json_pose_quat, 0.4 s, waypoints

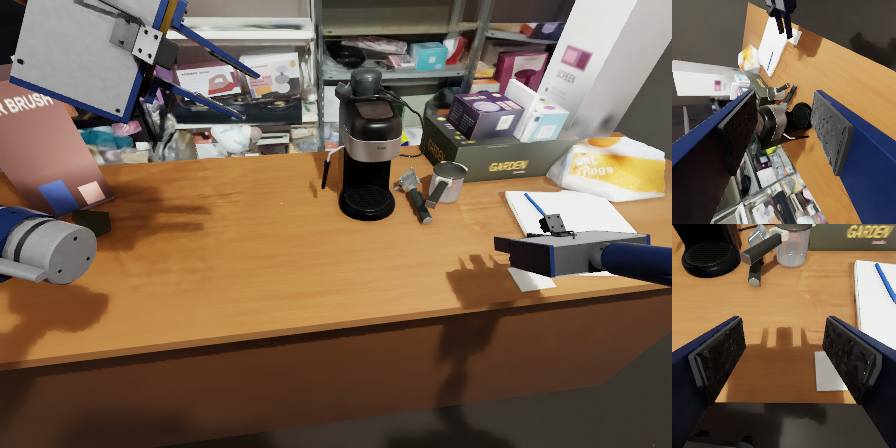R 534 -367 134, 79 8 -61, 10 -99 0, 60. L 498 91 431, 30 -75 -59, -38 47 -80, 41. Base. Head -2 42. Camera 118 -2 557, 75 -4 -66, -5 -100 0
{"right": {"position": [0.534, -0.367, 0.134], "rotation": [0.023, -0.897, -0.045, -0.440], "gripper": 0.060}, "left": {"position": [0.498, 0.091, 0.431], "rotation": [0.047, -0.246, 0.856, -0.451], "gripper": 0.041}, "base": [0.000, 0.000, 0.000], "head": [-0.035, 0.732]}

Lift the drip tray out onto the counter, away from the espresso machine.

{"right": {"rotation": [0.023, -0.896, -0.044, -0.440]}, "left": {"rotation": [0.047, -0.247, 0.856, -0.451], "gripper": 0.040}, "base": [0.020, 0.000, 0.000]}
